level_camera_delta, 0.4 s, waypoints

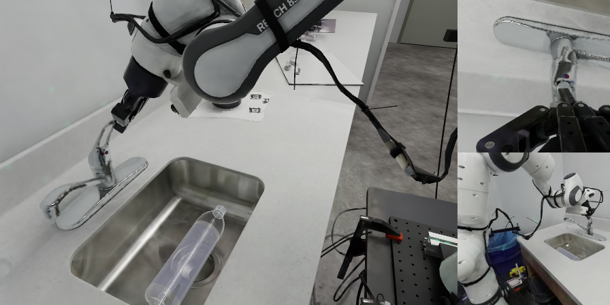R -218 297 518, -55 82 12, -21 0 -98, 0. Camera 460, 0 57 82, 100 0 0

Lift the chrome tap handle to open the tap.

R492495500501499500501
